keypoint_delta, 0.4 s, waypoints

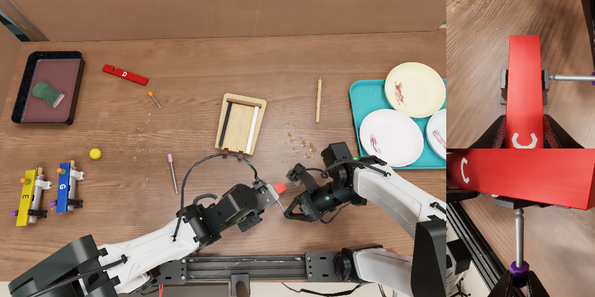R 156 733 69, -64 71 -29, 61 70 37, 12. L 78 726 106, 61 71 35, 50 0 -87, 26. Camera 795, -2 95 32, 100 3 0

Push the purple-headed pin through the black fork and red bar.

R497500499507506502492490494 L500500500487501523512500478
